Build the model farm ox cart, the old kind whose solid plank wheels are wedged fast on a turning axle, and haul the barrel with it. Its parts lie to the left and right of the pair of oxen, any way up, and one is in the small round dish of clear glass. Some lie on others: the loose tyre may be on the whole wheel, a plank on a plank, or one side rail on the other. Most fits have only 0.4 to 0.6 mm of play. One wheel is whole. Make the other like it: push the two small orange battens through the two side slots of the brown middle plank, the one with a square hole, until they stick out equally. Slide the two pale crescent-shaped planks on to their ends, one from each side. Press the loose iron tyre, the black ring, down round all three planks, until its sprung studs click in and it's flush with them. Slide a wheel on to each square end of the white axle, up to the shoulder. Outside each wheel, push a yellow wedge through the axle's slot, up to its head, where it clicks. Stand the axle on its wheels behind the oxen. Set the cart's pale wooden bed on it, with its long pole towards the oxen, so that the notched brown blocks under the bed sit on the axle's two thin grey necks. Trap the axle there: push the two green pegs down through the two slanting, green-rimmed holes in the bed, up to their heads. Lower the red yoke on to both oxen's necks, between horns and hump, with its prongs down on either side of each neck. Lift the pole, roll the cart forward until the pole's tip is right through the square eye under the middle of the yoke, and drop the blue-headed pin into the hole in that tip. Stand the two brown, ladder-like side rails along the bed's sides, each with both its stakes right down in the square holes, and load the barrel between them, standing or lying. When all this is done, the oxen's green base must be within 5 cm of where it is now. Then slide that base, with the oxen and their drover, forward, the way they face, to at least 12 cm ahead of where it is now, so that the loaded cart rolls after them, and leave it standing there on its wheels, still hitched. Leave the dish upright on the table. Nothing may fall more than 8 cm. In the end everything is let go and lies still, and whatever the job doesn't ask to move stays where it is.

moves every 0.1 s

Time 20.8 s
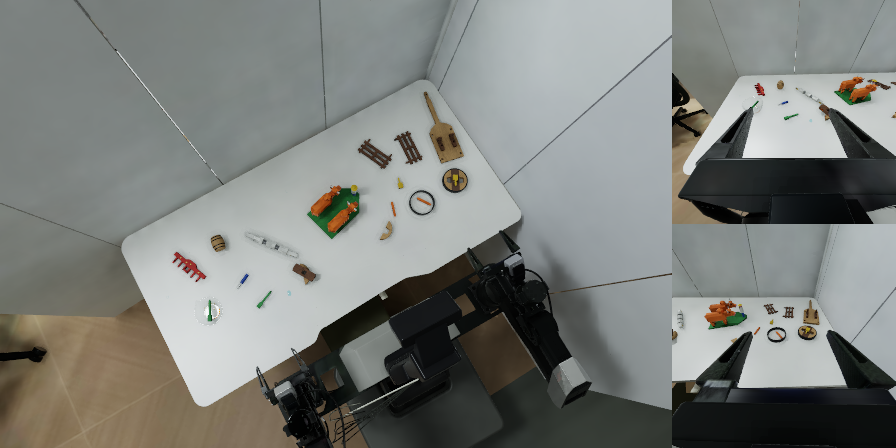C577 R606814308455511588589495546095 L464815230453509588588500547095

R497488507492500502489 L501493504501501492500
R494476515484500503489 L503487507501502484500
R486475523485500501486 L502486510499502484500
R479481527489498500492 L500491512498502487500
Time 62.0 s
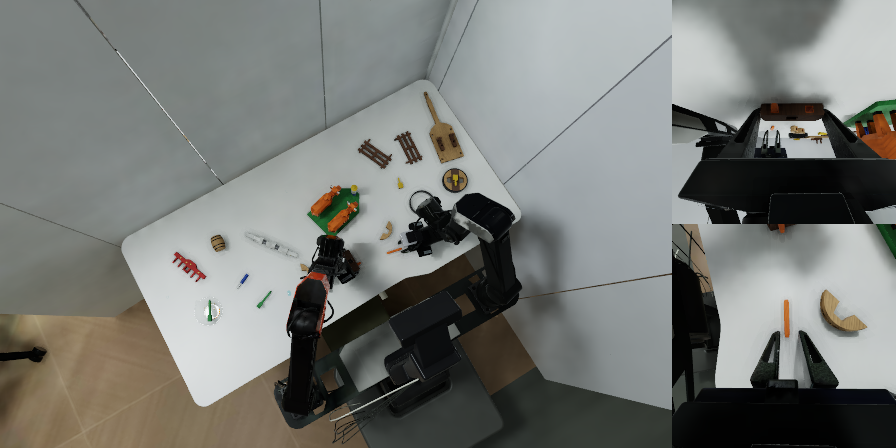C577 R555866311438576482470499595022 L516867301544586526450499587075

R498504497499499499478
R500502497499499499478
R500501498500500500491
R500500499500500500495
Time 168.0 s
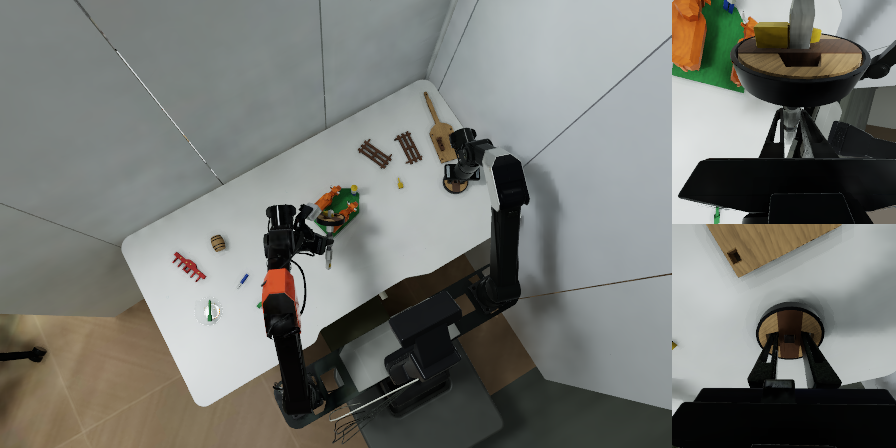C577 R603866366501600498600499498025 L500828310571568518568438462020

R488469492505498499490 L500500504489490495490
R479471488511497498490 L500500504492492496490
R473475478510495498490 L499500503493492496490
R483484484506497499490 L499500502496495497490
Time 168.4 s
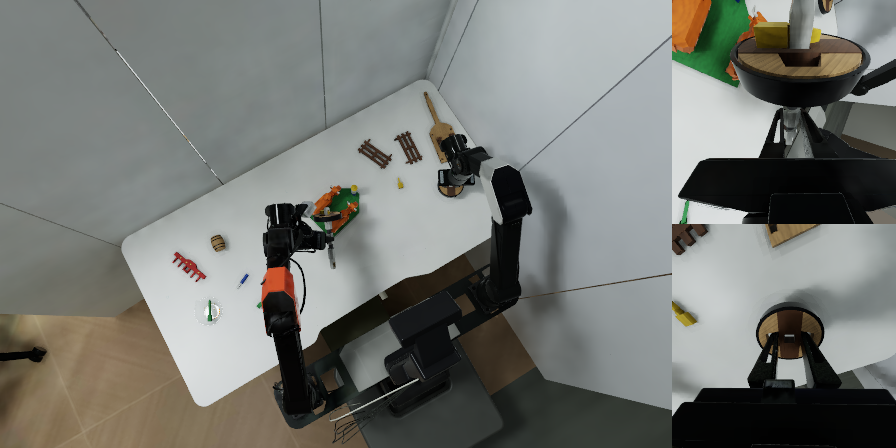C577 R596857361504600507600496501025 L501828311573565518568430478020

R484484485507497500490 L499500502495496497490
R480483483509496500490 L500500502493494496490
R474480477510494500490 L500500503492492496490
R481484485508496500490 L499500502495495498490
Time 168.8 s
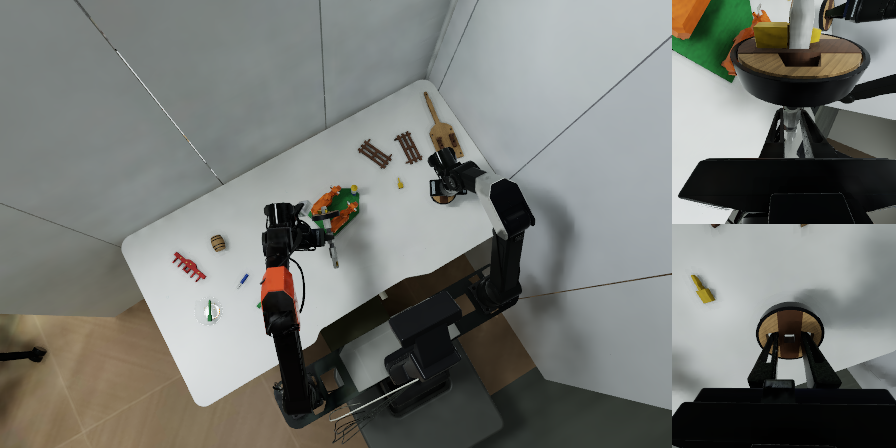C577 R588853354504598517600495505025 L501827312575564519566425490020

R481484484507496502490 L499500502495496498490
R478483482509496502490 L500500503493494496490
R474481477510494503490 L500500503492493496490
R480484484508495503490 L499500502495495498490
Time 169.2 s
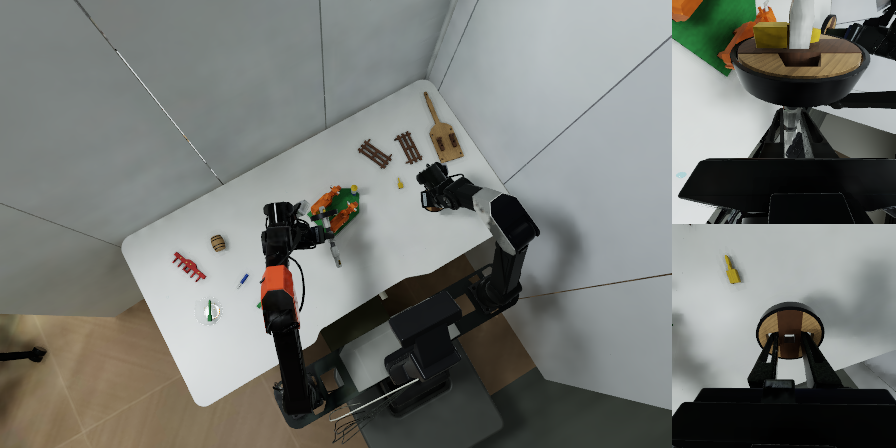C577 R580848346501596527599496509025 L501827312576562518563422503020

R482484484507495503490 L499499502495495497490
R478482481509495504490 L500499503493494496490
R473480477510493506490 L499500503492493496490
R480484484507495505490 L499500502495495497490
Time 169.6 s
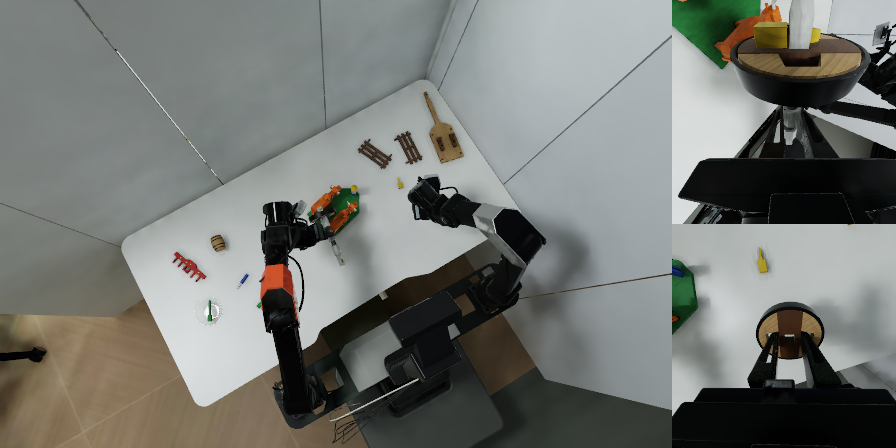C577 R573844340496593536599498514025 L501827313578560518558420516020

R481485484506496505490 L499500502495496497490
R478483481508496507490 L500499503493494497490
R473481476509493508490 L499500503492493496490
R481485484506495506490 L499500502495496497490
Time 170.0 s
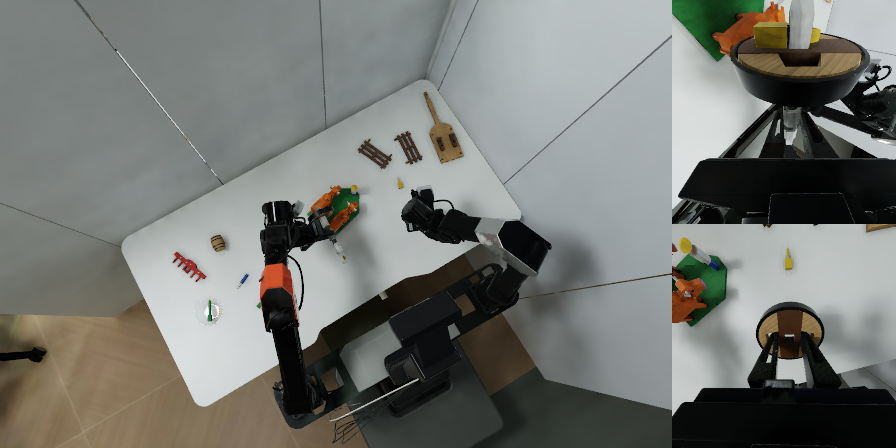C577 R565839333488589543598504520025 L502827314579558519552419528020

R481485484505496507490 L499500502495496497490
R478483481506496509490 L500500503492494496490
R473480476507494511490 L500500503491494496490
R481484483505496508490 L499500502495496498490
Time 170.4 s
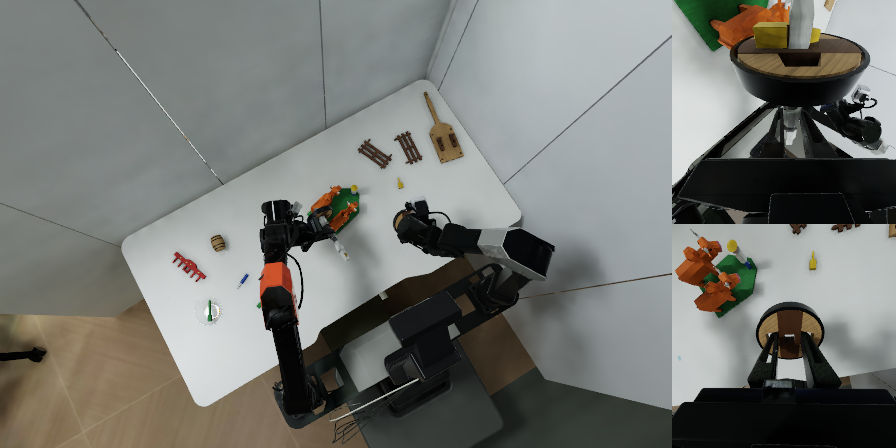C577 R555834324476584549596512526025 L502827315581556519545421541020

R481485483504497508490 L499500502495496498490
R477482481504498510490 L500499502492494496490
R472479476504496512490 L500499503491494496490
R481484484504497509490 L499500502495496498490
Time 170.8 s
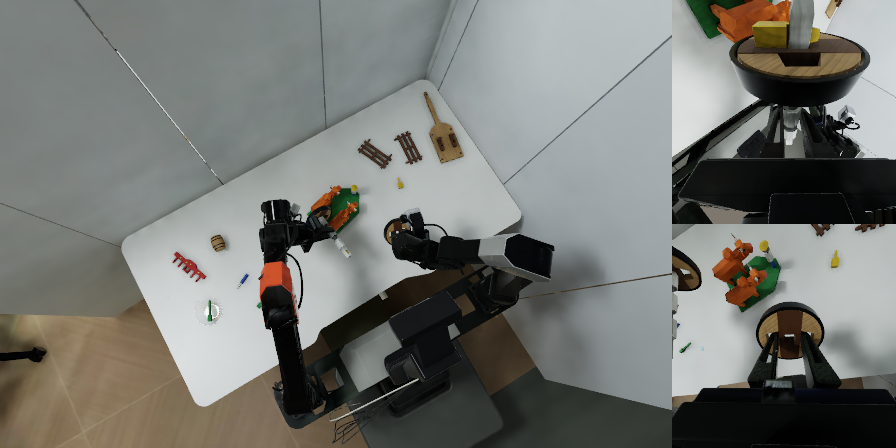C577 R547830317466579552593521530025 L502826315582554519538424552020

R480483484503497510490 L499500502495496497490
R477481481502498512490 L500500502492494496490
R473479476502498513490 L499500503491494496490
R479483484502499510490 L499500502495496497490
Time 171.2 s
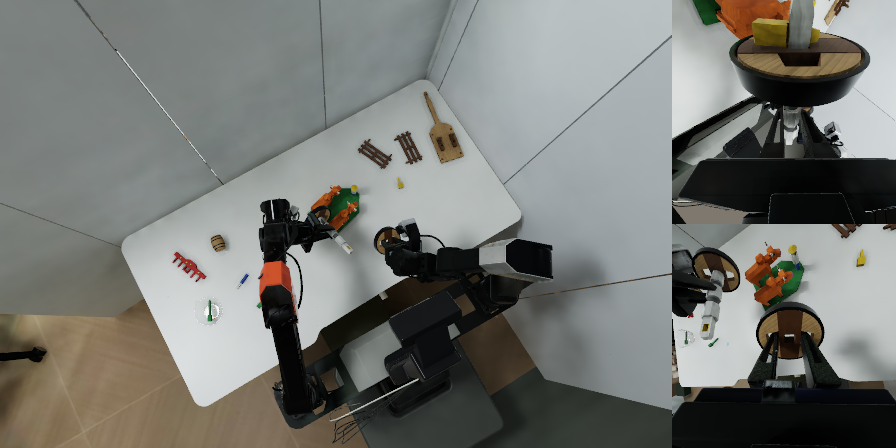C577 R539824309455572553589532532025 L502826316583552519530428562020

R479483483501499510490 L499501502494496497490
R476482480501500512490 L500500502492495496490
R473480477501499513490 L500500502491495496490
R480484483500499510490 L499500502494496498490
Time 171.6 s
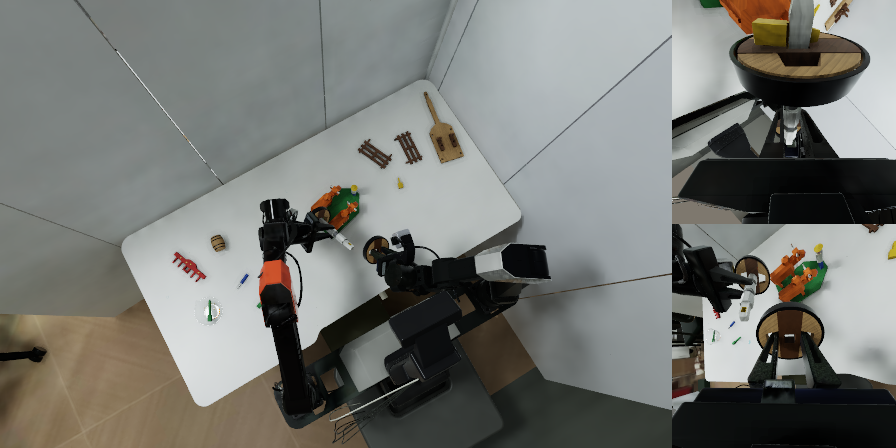C577 R531820302446565553584544532025 L502826317585550519522434572020

R483486486499500509490 L499500502495497498490
R485486488499501509490 L499500502496497498490
R486486488500500508490 L499500502496497498490
R488487491500500507490 L499500501497498498490
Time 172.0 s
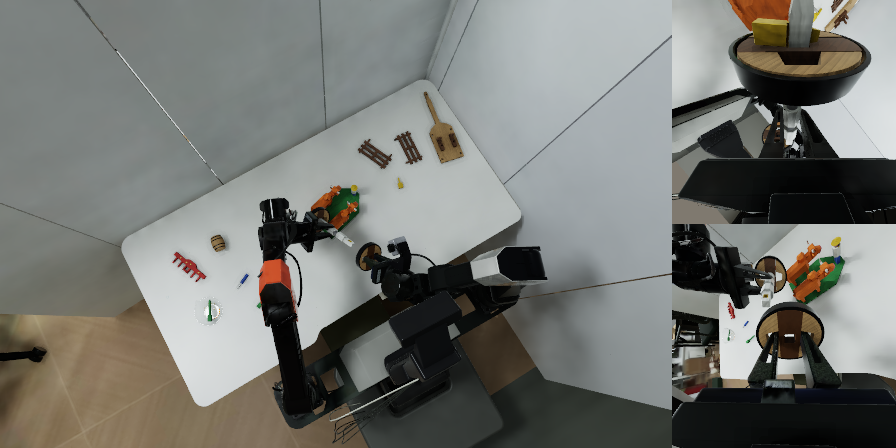C577 R526817297441560553580551532025 L502826317585549519518439577020

R490488493499500506490 L500500501497498498490
R492489495499501505490 L500500501497498499490
R493490496500501505490
R493491496500500504490 L499500500499499499490
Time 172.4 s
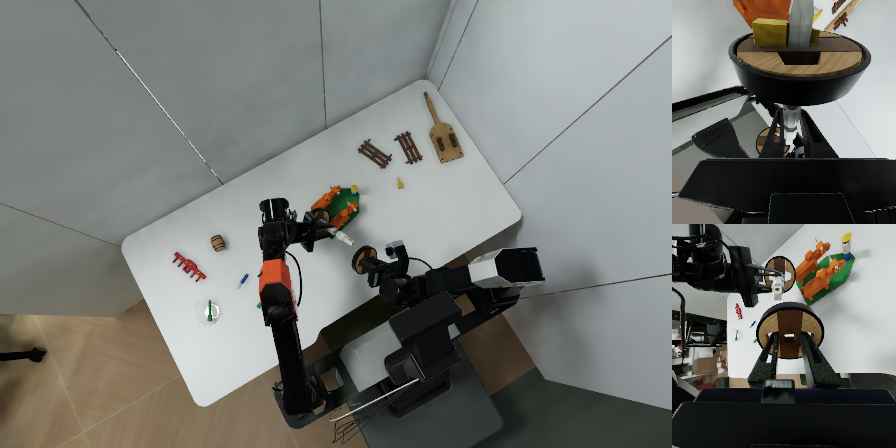C577 R523815295438558553578555531025 L502826317586548519515441579020

R494491496500501504490 L500500501498499499490
R494490496500501505490 L499500501498499499490
R495491497500500504490
R497493500
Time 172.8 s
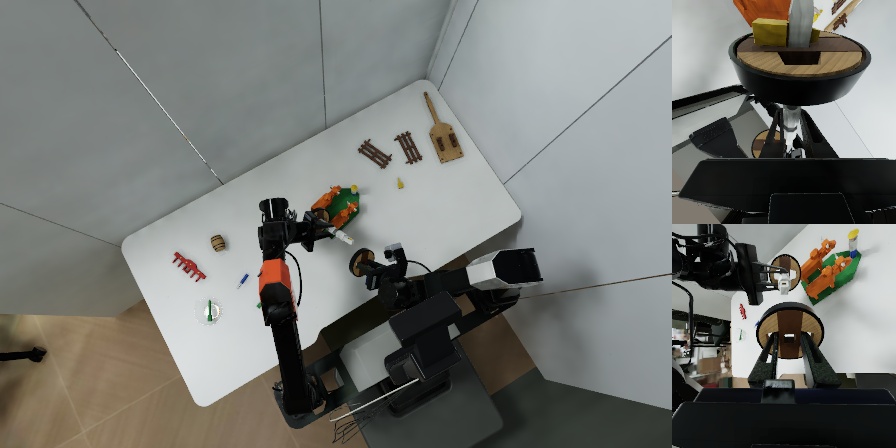C577 R521814293437556553576557531025 L502826317586547519514442580020

R499493501
R499493501
R499493501
R499493501
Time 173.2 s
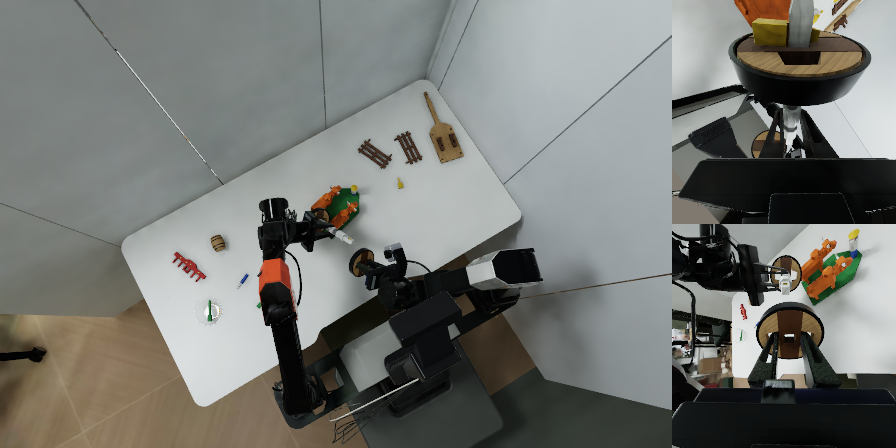C577 R521814293437556553576557531025 L502826318586547519514442580020

R499495501
R500497501
R500498501
hold
hold
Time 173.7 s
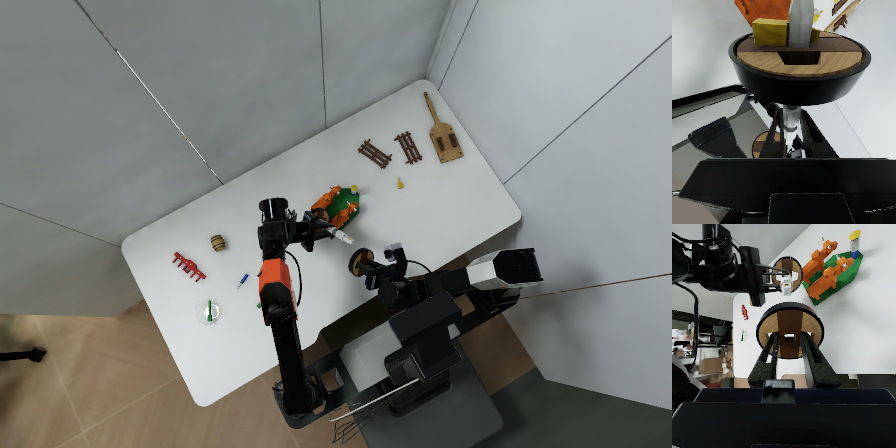C577 R521813293436556553576558531025 L502826318586547519514442581020

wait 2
R498497510
R496495518499501500490
R497495518
R497496515
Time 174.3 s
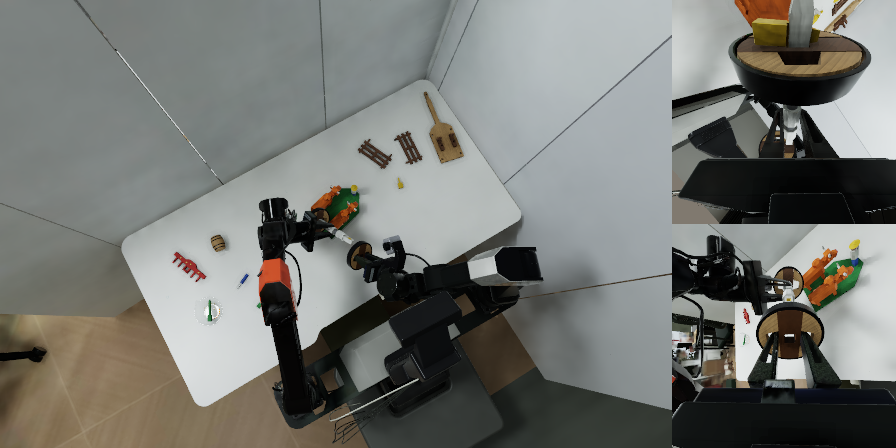C577 R520811297436555553575559530025 L502826318586547519514442581020

R497498513
R498498513499500499490
R498499511
R499499508
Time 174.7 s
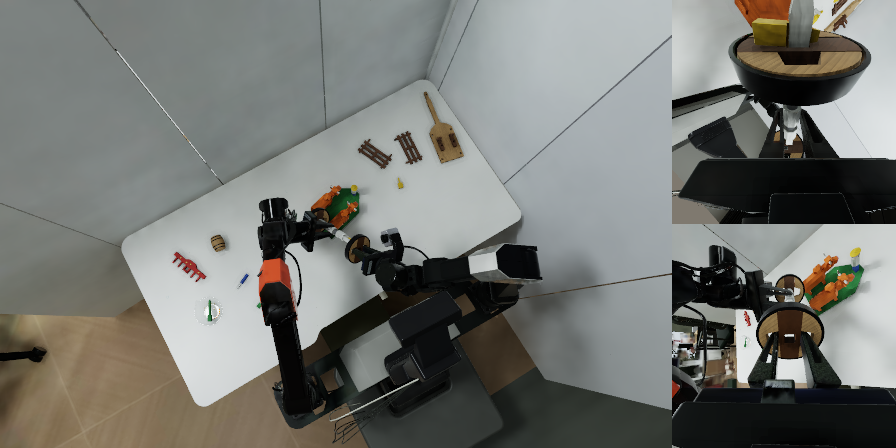C577 R518810302436556553575559529025 L502826318586547519514442581020

R498501507
R498503507
R497504508
R497504507
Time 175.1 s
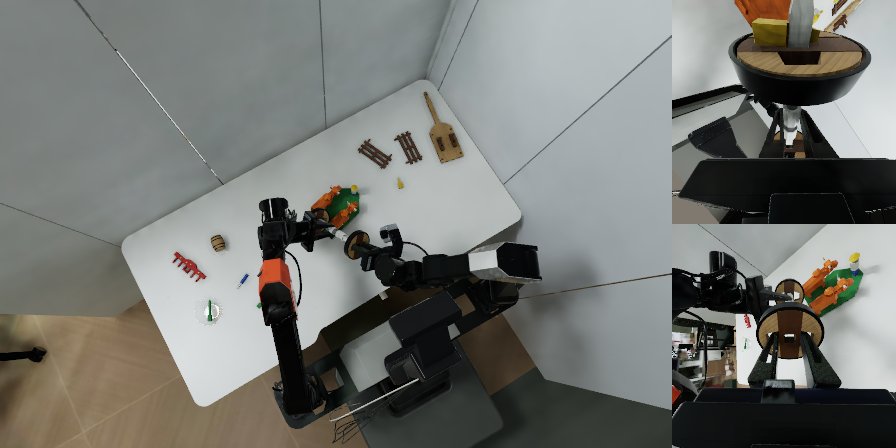C577 R518809305436556553575559529025 L502826318586547519514442581020

R498503504
R499502501
hold
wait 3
R500503501500500498490
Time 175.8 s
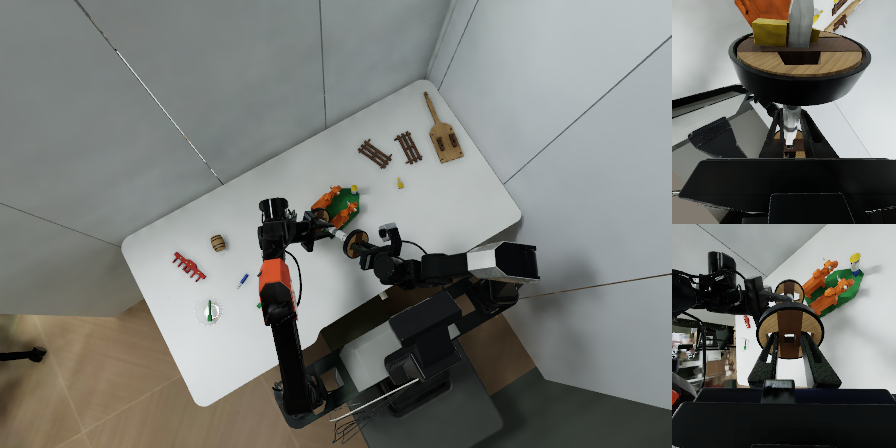C577 R517810305436556553575559529025 L502826318586547519514442581020

R499505501
R499504501
R500503500
hold
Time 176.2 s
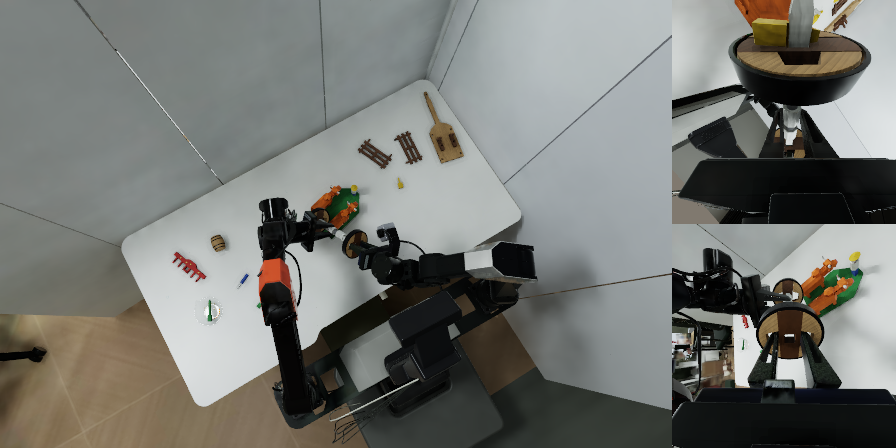C577 R517811305437557553576558529025 L502826318586547519514442581020

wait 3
R500501501
R498502502
R497502503
R497501503
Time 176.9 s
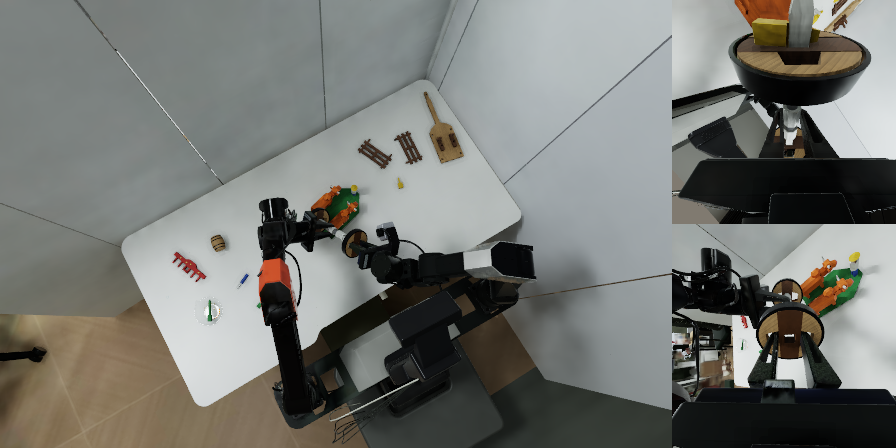C577 R516812306437557553577557529025 L502826318586547519514442581020

R496501503
R496501503
R495503504
R495504505
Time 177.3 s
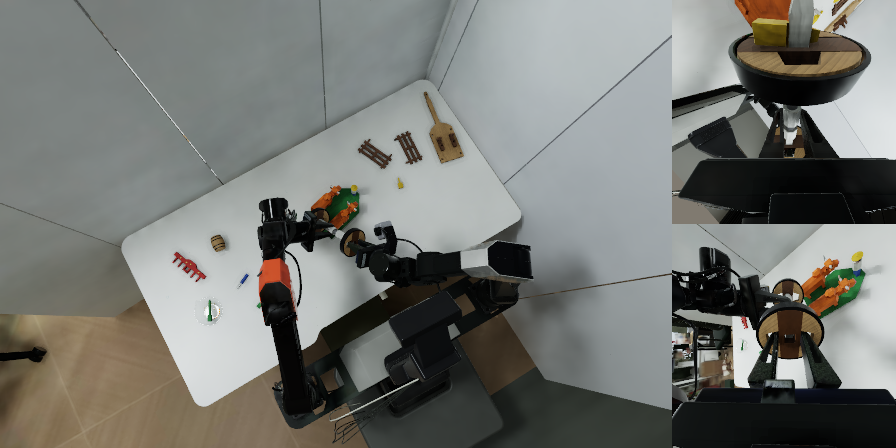C577 R515813307437557553576557529025 L502826318586547519514442581020

R496503505
R496503504
R495504504
R495503504
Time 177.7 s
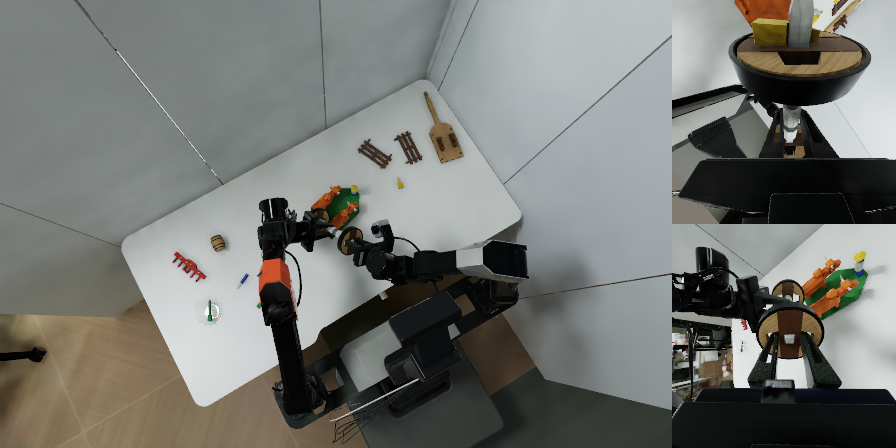C577 R514814308437557553576557529026 L502826318586547519514442581020

R495503505
R495503505
R496503504
R496503504
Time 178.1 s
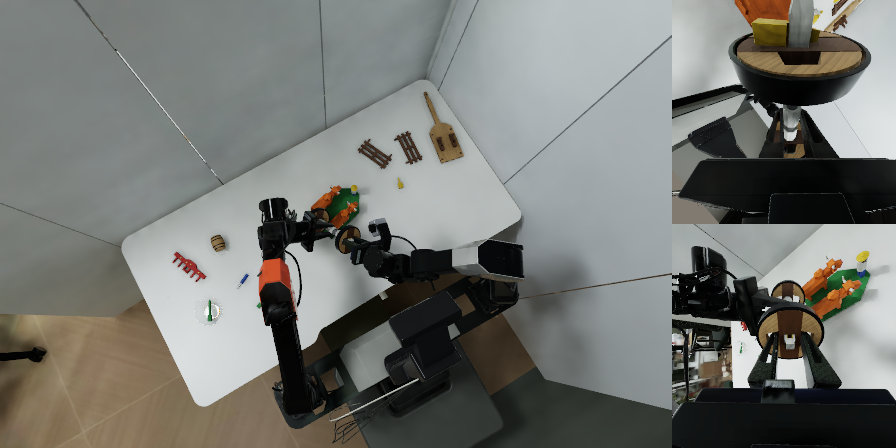C577 R512815309437557553576557529026 L502826318586547519514442581020

R495504505
R495503505
R498501503
hold
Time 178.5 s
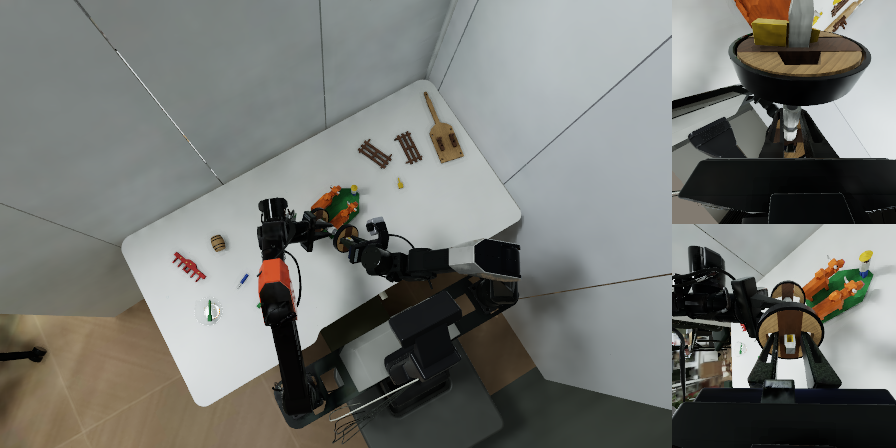C577 R511816310437557552576557529026 L502826318586547519514442581020

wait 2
R499500501500500500514
R499500501500500500509
R500500501500500500506
hold
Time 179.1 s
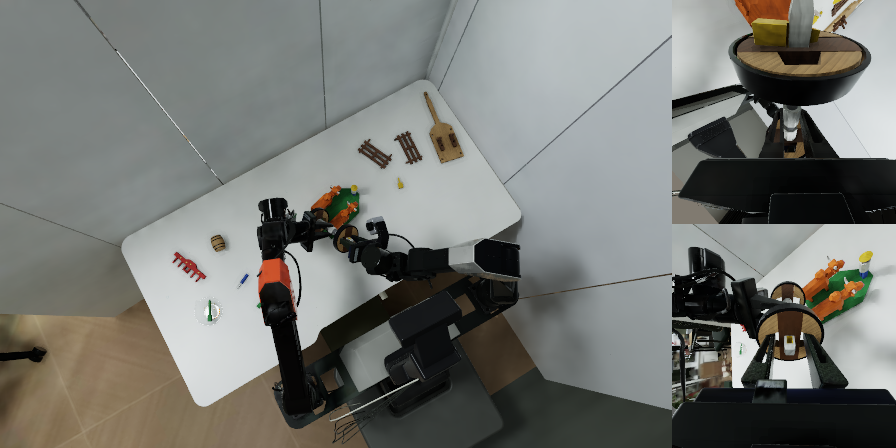C577 R511816311437557553576557529034 L502826318586547519513442581020

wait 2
R509492492
R518484483
R527482493500499496500
R530484506500498492500
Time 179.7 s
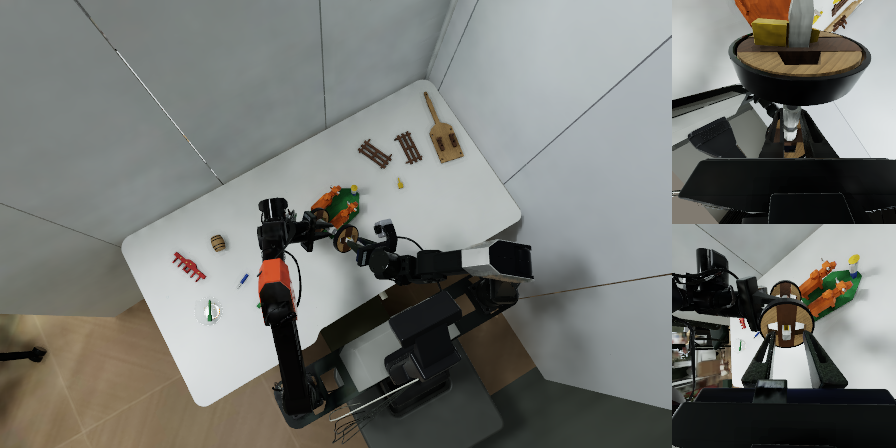C577 R518812308439560552579554530034 L502826318586547519513442581020

R520491510501500494500
R515495517500500493500
R518499525499499490500
R522500533499500488500
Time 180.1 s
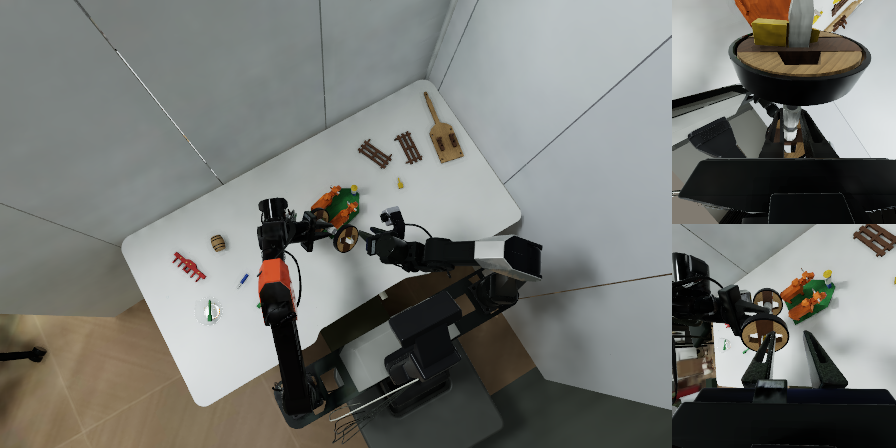C577 R525811316447567551585543532034 L502826318586547519513442581020

R515498524500500492500
R515497523499501493500
R518500526497500491500
R522500532497501489500
